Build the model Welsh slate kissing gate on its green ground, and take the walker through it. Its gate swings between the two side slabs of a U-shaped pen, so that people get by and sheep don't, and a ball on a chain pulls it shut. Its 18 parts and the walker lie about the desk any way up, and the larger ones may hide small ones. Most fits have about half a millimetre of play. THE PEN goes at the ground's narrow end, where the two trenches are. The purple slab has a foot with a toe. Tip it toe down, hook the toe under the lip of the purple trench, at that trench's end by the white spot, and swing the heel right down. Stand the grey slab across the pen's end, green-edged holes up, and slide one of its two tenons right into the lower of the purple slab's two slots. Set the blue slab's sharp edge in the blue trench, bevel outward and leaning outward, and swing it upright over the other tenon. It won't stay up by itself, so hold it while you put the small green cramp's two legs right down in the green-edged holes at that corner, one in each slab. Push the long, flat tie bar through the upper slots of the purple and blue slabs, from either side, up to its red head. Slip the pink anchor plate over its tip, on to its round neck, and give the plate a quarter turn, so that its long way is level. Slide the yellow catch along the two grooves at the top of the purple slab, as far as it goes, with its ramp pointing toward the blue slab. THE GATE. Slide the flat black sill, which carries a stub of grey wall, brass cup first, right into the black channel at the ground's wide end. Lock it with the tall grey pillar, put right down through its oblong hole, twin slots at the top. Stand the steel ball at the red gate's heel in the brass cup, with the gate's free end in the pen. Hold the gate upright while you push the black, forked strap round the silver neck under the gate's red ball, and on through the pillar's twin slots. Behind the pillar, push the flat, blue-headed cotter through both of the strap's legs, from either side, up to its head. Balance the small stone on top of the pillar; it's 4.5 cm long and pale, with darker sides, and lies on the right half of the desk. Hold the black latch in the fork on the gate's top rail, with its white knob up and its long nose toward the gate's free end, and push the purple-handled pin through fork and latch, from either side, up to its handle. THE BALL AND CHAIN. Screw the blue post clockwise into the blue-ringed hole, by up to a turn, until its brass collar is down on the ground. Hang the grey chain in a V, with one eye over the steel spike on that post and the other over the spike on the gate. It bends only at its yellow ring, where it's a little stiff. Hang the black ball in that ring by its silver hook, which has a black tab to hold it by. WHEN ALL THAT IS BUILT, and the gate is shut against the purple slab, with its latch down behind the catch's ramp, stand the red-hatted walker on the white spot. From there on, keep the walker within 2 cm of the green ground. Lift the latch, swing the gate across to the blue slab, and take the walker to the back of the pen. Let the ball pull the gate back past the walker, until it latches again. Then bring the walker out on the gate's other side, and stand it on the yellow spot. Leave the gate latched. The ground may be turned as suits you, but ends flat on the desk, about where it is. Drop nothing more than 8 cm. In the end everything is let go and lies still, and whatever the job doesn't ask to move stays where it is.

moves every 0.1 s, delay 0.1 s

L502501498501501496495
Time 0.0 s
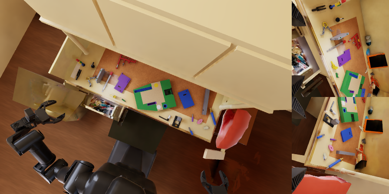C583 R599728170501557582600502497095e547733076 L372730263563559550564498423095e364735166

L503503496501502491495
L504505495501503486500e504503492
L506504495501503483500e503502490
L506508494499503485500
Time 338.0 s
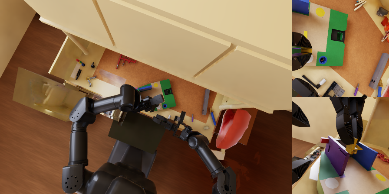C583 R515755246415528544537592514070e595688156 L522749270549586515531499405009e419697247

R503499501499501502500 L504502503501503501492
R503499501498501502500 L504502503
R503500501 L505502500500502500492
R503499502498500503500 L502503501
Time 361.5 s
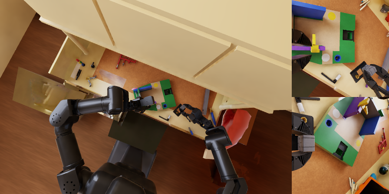C583 R567760262451570551570498571032e596680153 L507744267548587511523499403018e403682246

R505503515499505500490
R505503514500505500490
R505503514500505500490
R504503514499505500490
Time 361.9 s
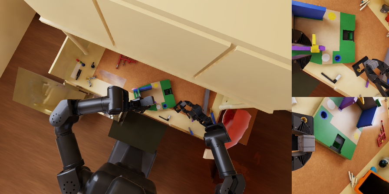C583 R568760268454570554575499566032e594681157 L507744267548587511523499403018e403682246

R504502514499504499490
R504503514500504499490
R505504514500505500490
R505505513499505500490
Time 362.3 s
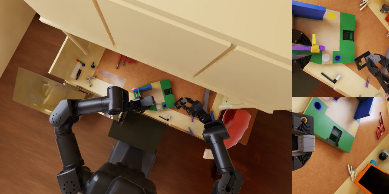C583 R569761274457570557579499561032e592681162 L507744267548587511523499403018e403682246

R505505514499505500490
R504504515500505500490
R505505514500505499490
R505504513499505499490
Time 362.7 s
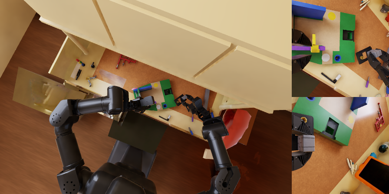C583 R571762280461570559583499556032e590682166 L507744267548587511523499403018e403682246

R504504514499504500490
R504505514500505500490
R505507513500506500490
R504507513499506500490
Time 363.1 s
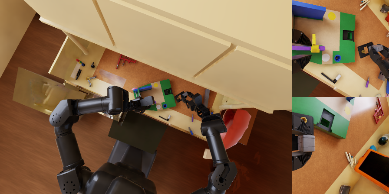C583 R572763286465570562587499550032e587684170 L507744267548587511523499403018e403682246

R504506514499506500490
R504505513500505500490
R505506511500505500490
R504506510499505499490
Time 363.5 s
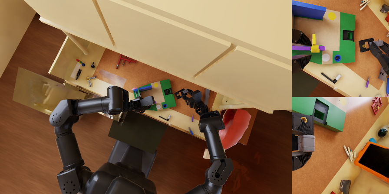C583 R573764292470570564590500543032e584686175 L507744267548587511523499403018e403682246

R502505508499504499490
R501504508500504500490
R502506507500505500490
R501507506499505500490
